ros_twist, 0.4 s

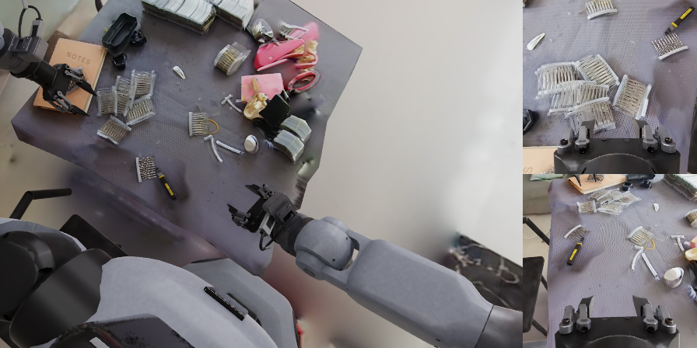R 283 134 80, 7 70 -71, 99 -11 0, 57. L 253 570 61, 16 -33 -93, -90 -43 0, 55. Camera 148 -28 970, 22 16 -96, 59 -80 0

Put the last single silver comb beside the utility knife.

right_twist: {linear: {x: 0.000, y: 0.000, z: 0.000}, angular: {x: 0.00, y: 0.00, z: 0.00}}
right_gripper: {position: 0.058}
left_twist: {linear: {x: -0.017, y: -0.151, z: -0.010}, angular: {x: 0.16, y: 0.03, z: -1.03}}
left_gripper: {position: 0.056}
